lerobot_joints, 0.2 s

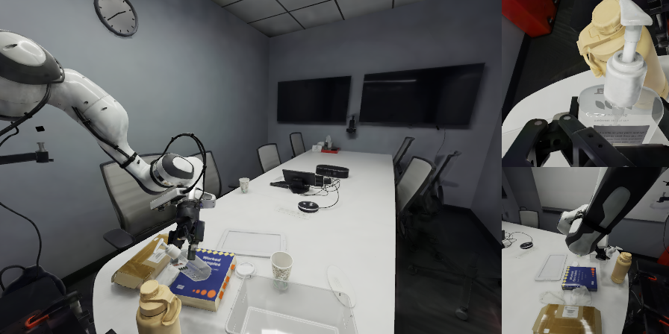R joints 48 44 -50 -119 -1 109 -3, 400 -122 246, -62 -47 -63, -14 85 -50, 72. Camera 105 -544 649, 81 52 -26, 54 -84 -1
{"j1.pos": 48.0, "j2.pos": 43.9, "j3.pos": -50.3, "j4.pos": -118.8, "j5.pos": -0.7, "j6.pos": 108.6, "j7.pos": -2.9, "grip.pos": 82}

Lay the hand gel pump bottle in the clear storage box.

{"j1.pos": 46.5, "j2.pos": 42.1, "j3.pos": -53.2, "j4.pos": -121.0, "j5.pos": 0.3, "j6.pos": 115.1, "j7.pos": 0.6, "grip.pos": 37}
